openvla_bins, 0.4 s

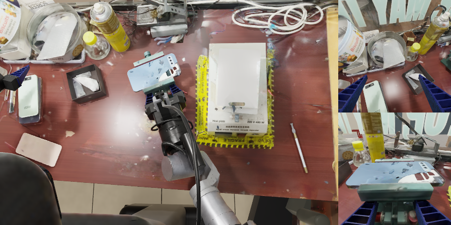R -34 -92 886, -32 -85 42, 93 -37 -4, 60. L -432 -133 756, 30 -60 74, 95 23 -20, 103. Camera 883, -13 -23 -97

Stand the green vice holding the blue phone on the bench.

129 131 138 128 128 128 49 128 128 128 128 128 128 255
